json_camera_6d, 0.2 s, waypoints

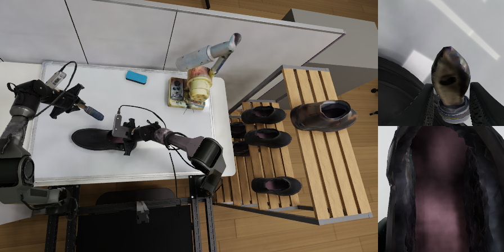R -311 57 939, -72 16 68, 6 -96 28, 75. L -453 -88 846, 13 9 99, 69 -73 -2, 25. Camera 1057, 24 -29 -93
{"right": {"position": [-0.311, 0.057, 0.939], "rotation": [-0.694, -0.242, -0.678, 0.058, -0.958, 0.282], "gripper": 0.075}, "left": {"position": [-0.453, -0.088, 0.846], "rotation": [-0.717, -0.680, 0.155, 0.685, -0.728, -0.023], "gripper": 0.025}}

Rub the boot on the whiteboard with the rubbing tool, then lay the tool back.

{"right": {"position": [-0.308, 0.054, 0.943], "rotation": [-0.693, -0.274, -0.667, 0.088, -0.950, 0.299], "gripper": 0.035}, "left": {"position": [-0.405, -0.088, 0.826], "rotation": [-0.485, -0.870, 0.087, 0.869, -0.490, -0.068], "gripper": 0.000}}
